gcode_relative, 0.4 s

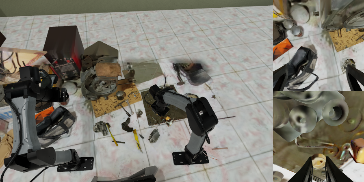R 275 -177 31, 2 3 -100, -71 -70 -3, 24. L 276 369 299, 46 -1 -89, -3 -100 0, 98. Camera -151 -30 929, 57 -1 -82, -5 -100 -2

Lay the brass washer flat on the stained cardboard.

T1 G91 G1 X34.0 Y43.9 Z14.7 A3.6 B-5.4 C-7.1 S0.0
